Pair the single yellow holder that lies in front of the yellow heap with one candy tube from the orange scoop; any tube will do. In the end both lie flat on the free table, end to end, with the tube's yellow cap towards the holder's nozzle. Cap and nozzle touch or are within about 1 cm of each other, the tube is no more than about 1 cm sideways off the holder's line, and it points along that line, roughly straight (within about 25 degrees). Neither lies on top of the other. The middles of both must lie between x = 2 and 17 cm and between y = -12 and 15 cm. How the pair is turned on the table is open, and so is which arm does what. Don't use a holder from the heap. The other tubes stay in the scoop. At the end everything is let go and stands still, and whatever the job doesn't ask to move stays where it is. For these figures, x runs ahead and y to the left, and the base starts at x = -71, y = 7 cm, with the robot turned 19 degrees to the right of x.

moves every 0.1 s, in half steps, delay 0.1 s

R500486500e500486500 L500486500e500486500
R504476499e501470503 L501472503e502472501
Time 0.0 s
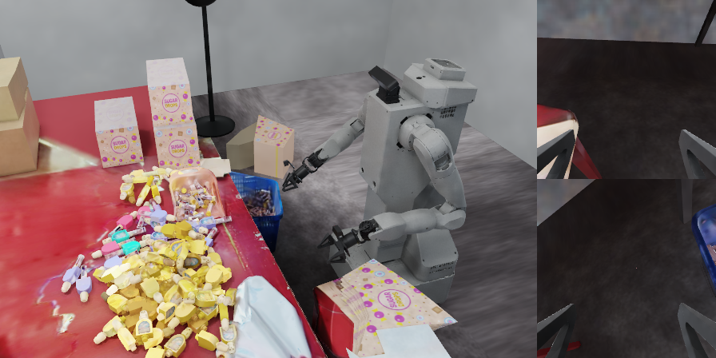C534 R514849740425562476505541591089e623819838 L553850620412537470467498594089e702838677 E500536

R504464499e501458503 L501460503e502458501
R504458499e502454501 L502456501e502454501
R504456501e502454501 L502454501e502454501
R504456501e502454501 L502454501e502454501
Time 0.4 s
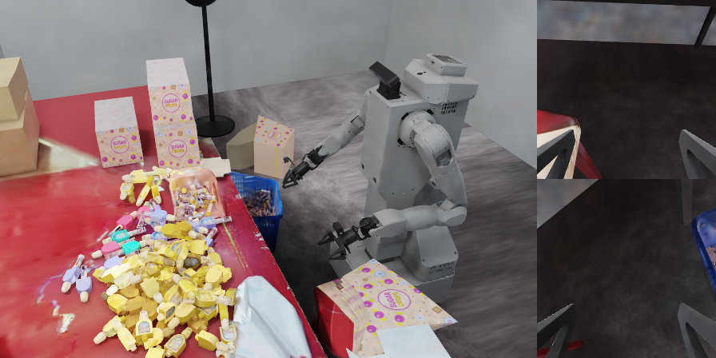C534 R514844740425562476505541591089e623814838 L553844620412537470467498594089e702833677 E500536

R504458499e502452501 L502454501e502454501
R503456499e502452501 L502454501e502452501
R504456499e501452503 L502454501e502452501
R504456501e501452503 L500454500e501454498
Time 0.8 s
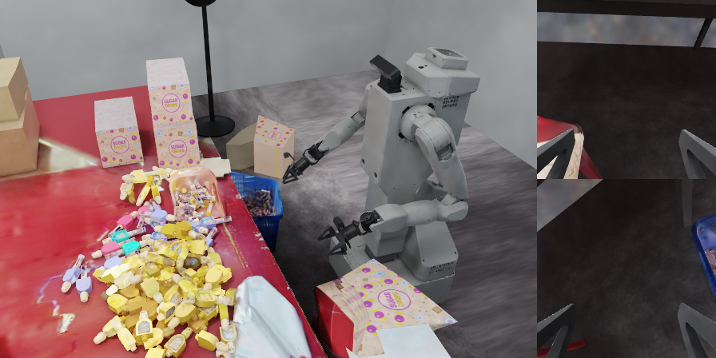C534 R514837740425562476505541591089e623807838 L553837620412537470467498594089e702826677 E500536

R504456501e501452503 L499452502e501454498
R504458499e502454501 L499452502e500454500
R504456499e502454501 L500454500e502454501
R504456501e502454501 L500454500e502454501
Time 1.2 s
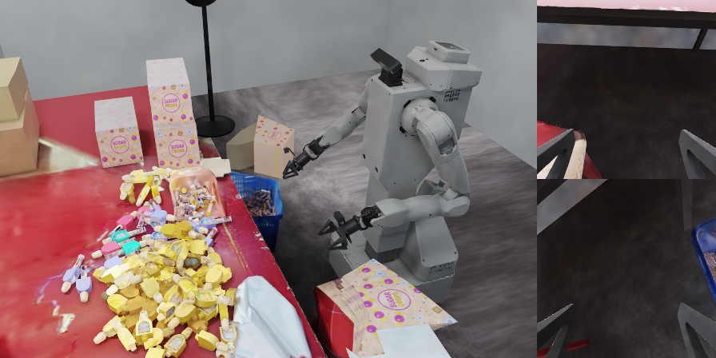C534 R514830740425562476505541591089e623800838 L553830620412537470467498594089e702819677 E500536

R504458501e501452503 L502454501e502454501
R502456501e499452502 L502454501e502452501
R503456499e500454500 L502454501e502452501
R504456499e502454501 L500454500e500454500
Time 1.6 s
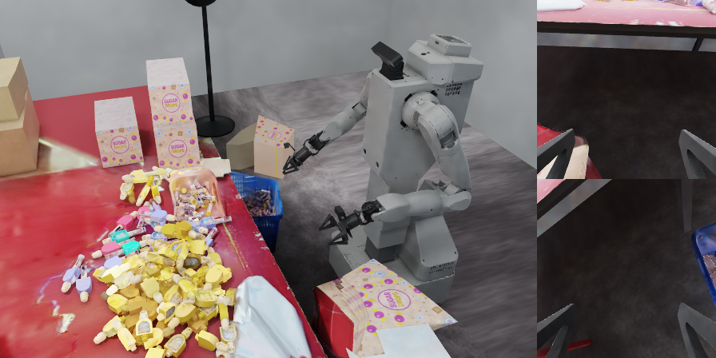C534 R514823740425562476505541591089e623794838 L553823620412537470467498594089e702812677 E500536

R504456499e502454501 L500454500e500454500
R504458499e502452501 L500454500e500454500
R504456499e502452501 L502454501e502452501
R504456501e501452503 L502452501e502454501
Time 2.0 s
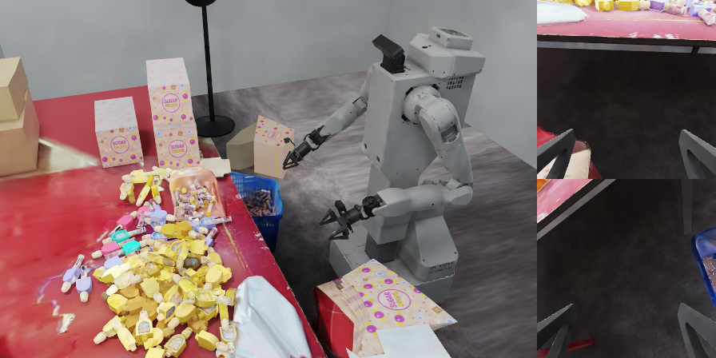C534 R514817740425562476505541591089e623787838 L553817620412537470467498594089e702806677 E500536

R504456501e501452503 L500454500e500454500
R503456499e502454501 L500454500e500454500
R503456499e502454501 L500454500e500454500
R504456499e501452503 L500452500e500454500
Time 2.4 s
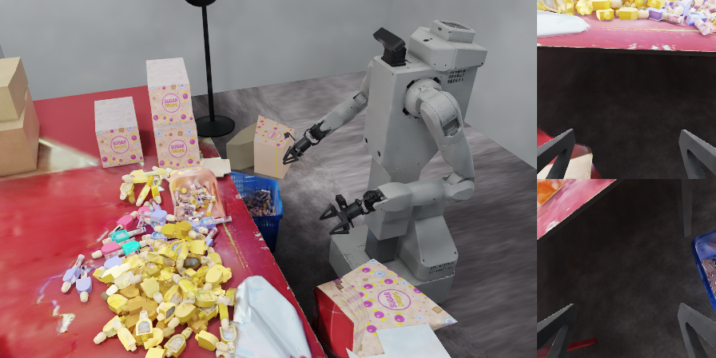C534 R514809740425562476505541591089e623780838 L553809620412537470467498594089e702798677 E500536

R504458501e501452503 L500452500e500454500
R504458501e502452501 L500454500e500454500
R504458499e502454501 L500454500e500454500
R504456499e502454501 L500454500e500454500
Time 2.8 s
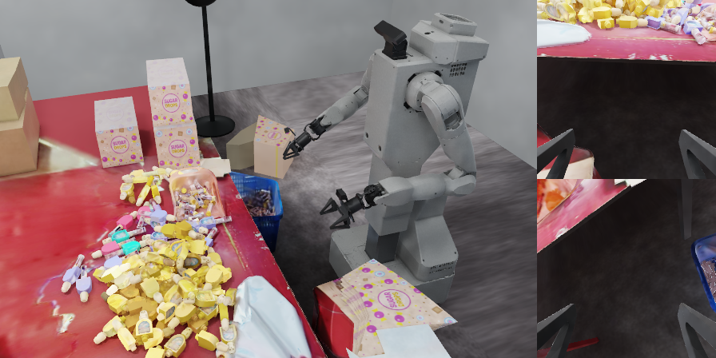C534 R514802740425562476505541591089e623772838 L553802620412537470467498594089e702791677 E500536

R503456499e502452501 L500454500e502454501
R504456499e501452503 L500454500e502454501
R504456501e501452503 L502454501e502454501
R504456501e501452503 L502454501e502454501
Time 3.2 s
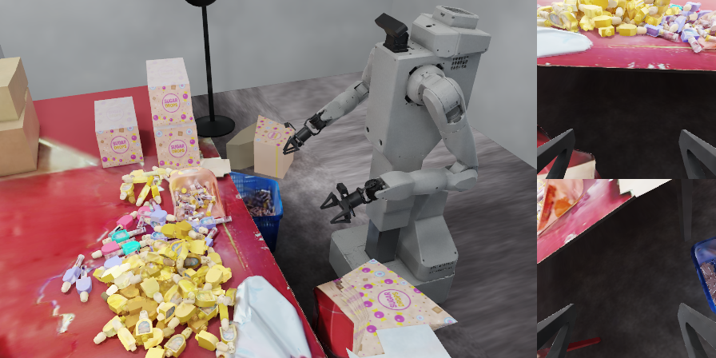C534 R514795740425562476505541591089e623765838 L553795620412537470467498594089e702784677 E500536

R504458499e502454501 L500454500e500454500
R504458499e502454501 L500454500e501454498
R503456499e502452501 L500452500e500454500
R504456501e502452501 L500452500e500452500
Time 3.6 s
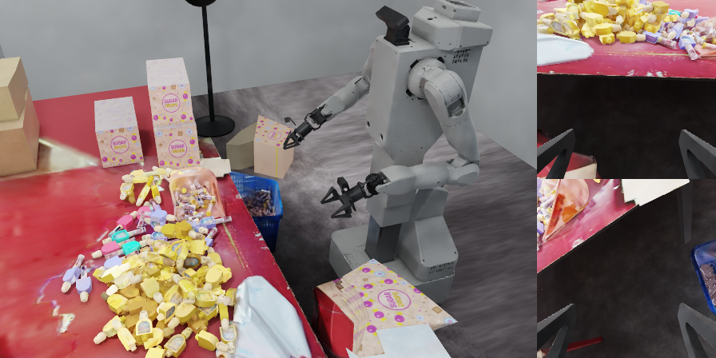C534 R514788740425562476505541591089e623759838 L553788620412537470467498594089e702777677 E500536

R504456501e501452503 L500454500e500454500
R504456499e501452503 L500454500e502454501
R503456499e500454500 L501454503e502454501
R503456499e502454501 L500454500e502454501
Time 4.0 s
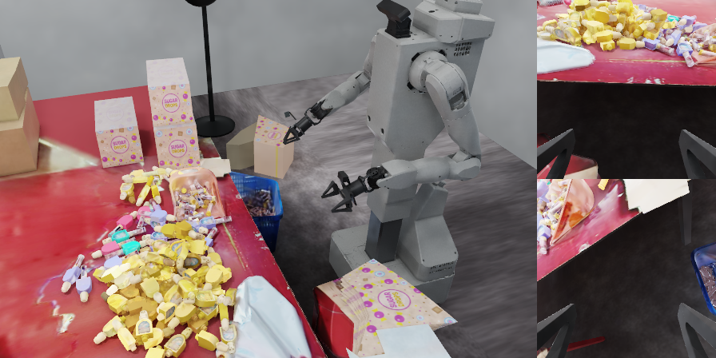C534 R514781740425562476505541591089e623752838 L553781620412537470467498594089e702770677 E500536

R504456501e502452501 L500454500e500454500
R504456501e501452503 L500452500e500454500
R504458499e501452503 L500454500e500454500
R504456499e502454501 L500454500e500454500
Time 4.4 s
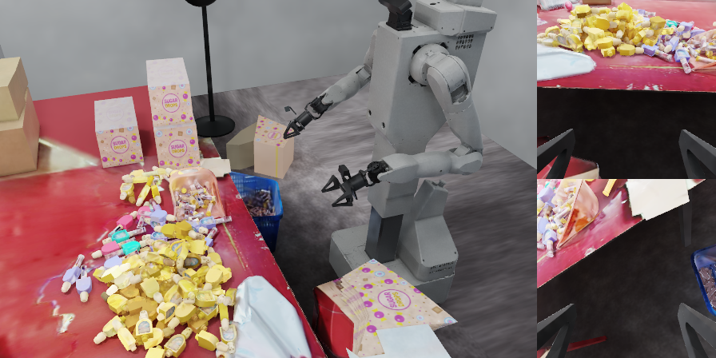C534 R514775740425562476505541591089e623745838 L553775620412537470467498594089e702764677 E500536

R504456499e502454501 L500454500e502454501
R504458499e502452501 L502454501e502454501
R502458501e501452503 L502454501e502454501
R502456501e501452503 L500454500e500454500
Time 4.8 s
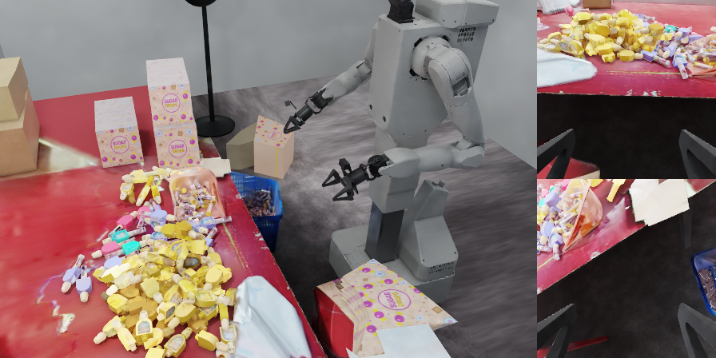C534 R514767740425562476505541591089e623738838 L553767620412537470467498594089e702756677 E500536

R504470499e502466501 L500468500e500468500
R504484499e502480501 L500482500e500482500
R504494499e502490501 L500492500e500492500
R504498501e502494501 L500496500e500496500
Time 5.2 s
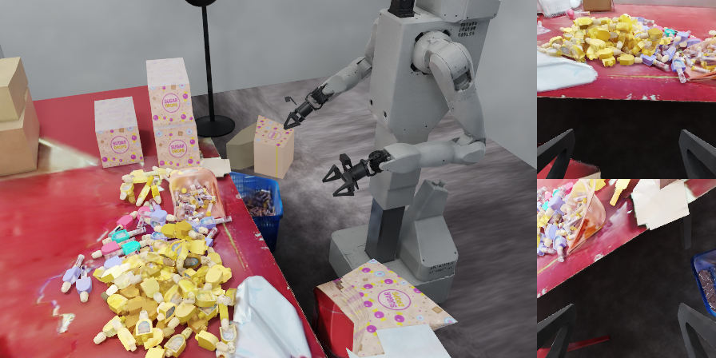C534 R514762740425562476505541591089e622733838 L553763620412537470467498594089e701752677 E500536

R504500499e502494501 L500496500e500496500
L500496500
R500496500 L500496500
hold
L500496500
L500496500
L500496500
hold
L500496500
L500496500
L500496500
L500496500
hold
L500496500
R500496500 B505500499
L500496500 B510500499
L500496500 B514500500
B518500500
R500496500 B519500500
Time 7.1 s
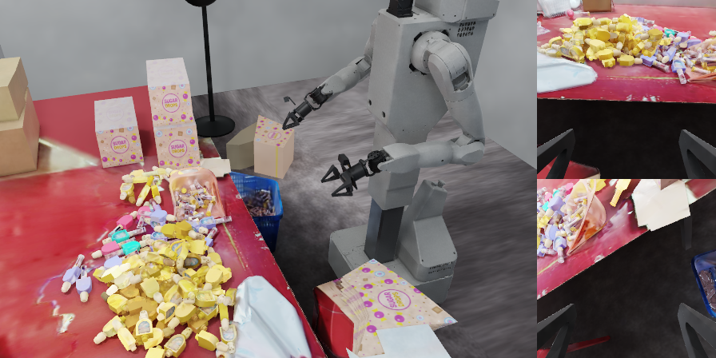C534 R513762740425562476505541591089e621733838 L551763619412537470467498594089e700751677 E500536

L500496500 B519500500
L500496500 B519500500
B519500500
R500496500 L500496500 B519500500
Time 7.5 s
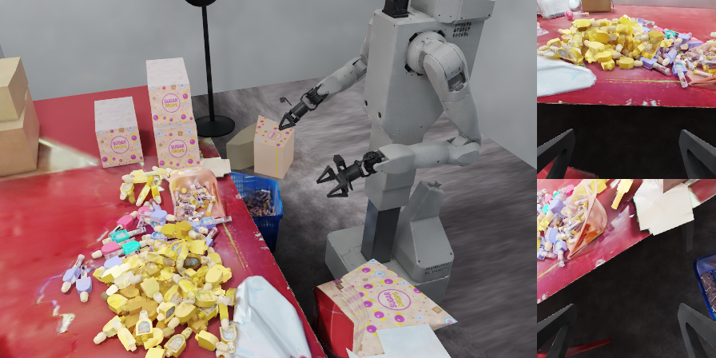C534 R508762738425562476505541591089e616733836 L547763618412537470467498594089e695751675 E500536

B519500500
R500496500 B519500500
L500496500 B519500500
B519500500
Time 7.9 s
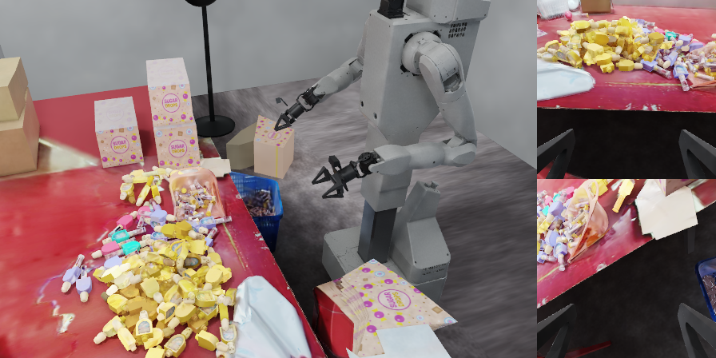C534 R503762737425562476505541591089e612733835 L542763616412537470467498594089e691751674 E500536

B519500500
B519500500
L500496500 B519500500
R500496500 B519500500
